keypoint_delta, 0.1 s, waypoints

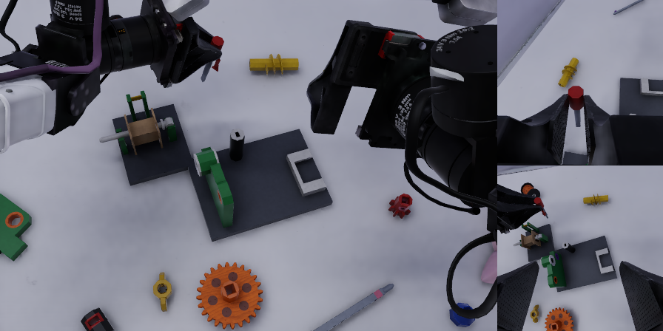R 133 407 305, -22 43 88, 96 26 11, 89. L -24 514 453, 85 23 47, 45 13 -88, 15. Camera 706, 5 88 47, 100 -5 0

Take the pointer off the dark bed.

R500500500 L472506517464552525476553497
